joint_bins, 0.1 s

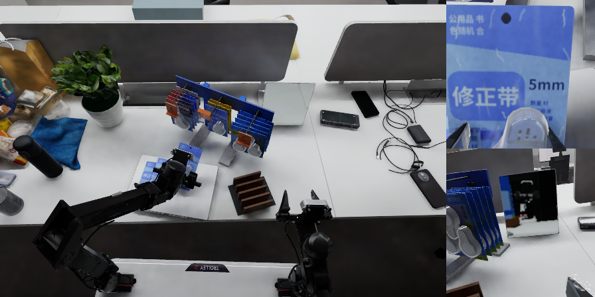R joints 5 2 2 3 0 6, 247 -287 189, 100 7 1, 7 -99 -12, 88. L joints -38 88 49 -2 -23 -8, 364 100 106, 75 -13 -64, -27 -96 -12, 57. Camera -103 -48 987, 54 0 -84, 3 -100 1

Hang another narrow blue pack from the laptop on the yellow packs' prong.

128 128 128 128 128 128 255 129 130 120 154 132 133 45
